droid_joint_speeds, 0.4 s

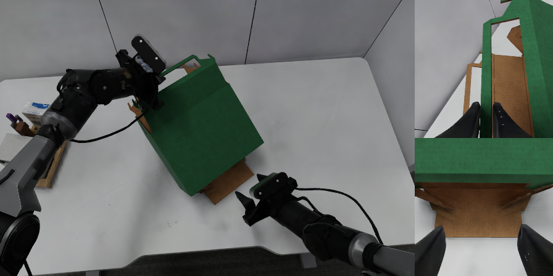R joints 37 78 -16 5 -22 -6, 249 -128 105, 67 47 -58, 58 -81 0, 60. L joints -19 107 -95 -16 37 50, 477 75 243, 58 -43 -69, -78 -54 -32, 9. Camera 12 -15 845, 45 -2 -89, -5 -100 0

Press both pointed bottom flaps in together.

[0.00, 0.00, 0.00, 0.00, 0.00, 0.00, 0.40, 0.00, 0.00, 0.00, 0.00, 0.00, 0.00, 1.00]
